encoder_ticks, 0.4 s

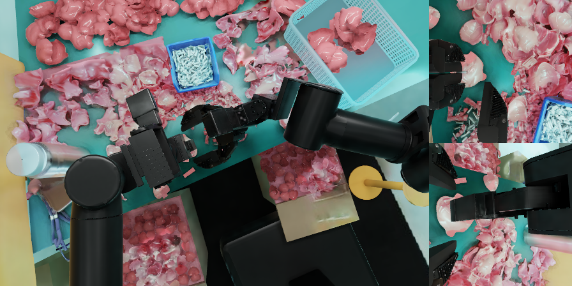R joints -71 -8 69 -68 -37 35 43, 528 202 41, 3 80 -60, 100 -4 0, 77. L joints -95 40 -91 -62 165 67 68, 522 216 53, 7 -12 -99, -2 -99 12, 3. Camera 452 155 752, 8 -3 -100, -40 -91 0
1237,1958,2828,1271,1626,2451,2532,77,972,2505,1007,1342,3921,2813,2817,3

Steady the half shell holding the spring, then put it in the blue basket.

1237,1956,2828,1270,1625,2452,2530,76,975,2437,1000,1475,3918,2893,2788,0
